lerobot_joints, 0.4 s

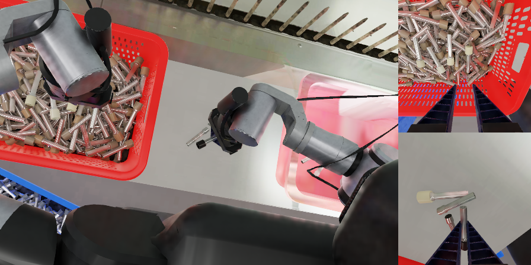R joints -50 -18 69 -80 -46 77 35, 265 -8 36, -1 -1 -100, -81 -59 1, 12. L joints -31 89 -43 -124 78 73 42, 250 329 216, -1 1 -100, 1 -100 -1, 33. Camera 98 208 966, 18 -18 -97, 16 -96 21
{"right_j1.pos": -50.3, "right_j2.pos": -18.4, "right_j3.pos": 69.0, "right_j4.pos": -80.3, "right_j5.pos": -45.9, "right_j6.pos": 76.6, "right_j7.pos": 34.9, "right_grip.pos": 11, "left_j1.pos": -31.1, "left_j2.pos": 88.8, "left_j3.pos": -42.7, "left_j4.pos": -124.1, "left_j5.pos": 77.8, "left_j6.pos": 73.5, "left_j7.pos": 41.7, "left_grip.pos": 32}

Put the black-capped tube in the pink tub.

{"right_j1.pos": -54.7, "right_j2.pos": -28.1, "right_j3.pos": 66.6, "right_j4.pos": -97.4, "right_j5.pos": -52.9, "right_j6.pos": 85.4, "right_j7.pos": 28.3, "right_grip.pos": 0, "left_j1.pos": -36.1, "left_j2.pos": 80.6, "left_j3.pos": -39.5, "left_j4.pos": -129.5, "left_j5.pos": 76.3, "left_j6.pos": 84.6, "left_j7.pos": 32.2, "left_grip.pos": 32}
